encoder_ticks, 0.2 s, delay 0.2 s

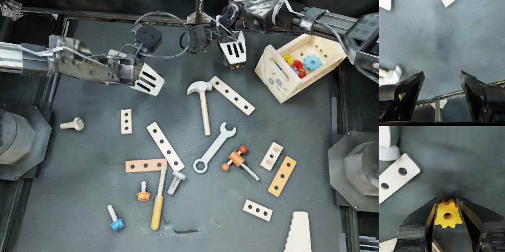R joints -39 31 -7 4 65 -56, 295 -94 25, -4 3 -100, 96 27 -3, 23. L joints 19 6 30 32 41 -68, 197 123 68, 42 -15 -90, 43 90 5, 60. Camera -122 -21 711, 29 3 -96, 9 -100 0
1601,2406,1970,2092,2783,1414,23,2266,2119,2387,2417,2510,1280,60

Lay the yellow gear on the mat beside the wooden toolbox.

1602,2419,1977,2095,2764,1409,12,2266,2119,2387,2417,2510,1280,60
